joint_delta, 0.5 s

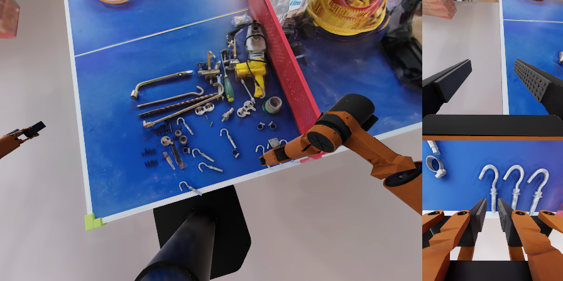R joints 99 -59 -120 -91 32 83 25, 212 -355 39, 1 1 -100, 1 -100 -1, 20. L joints -79 -90 104 -101 16 46 -21, 534 385 147, 71 0 -71, 2 -100 2, 72. Torso joints 120. Base. Camera 195 -172 651, 23 -1 -97, -28 -96 -5

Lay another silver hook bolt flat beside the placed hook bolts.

R513493503496497527499506 B500500500
